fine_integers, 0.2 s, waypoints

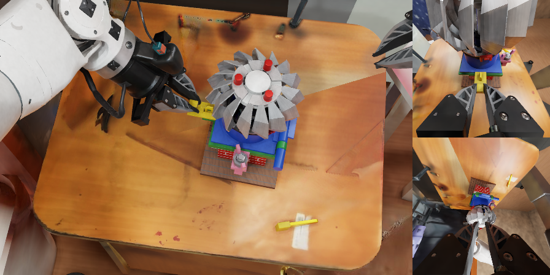R 491 -225 262, -7 76 -64, -100 -9 1, 16. L 495 33 113, -15 -63 -76, -97 23 0, 12. Camera 95 19 924, 39 -1 -92, -2 -100 0
49051,-22538,26240,-17836,16435,8463,1613,49458,3319,11350,15640,-19810,5812,1196

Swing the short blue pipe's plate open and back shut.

49038,-22549,26220,-17840,16443,8468,1562,49456,3330,10925,15697,-19632,5838,0
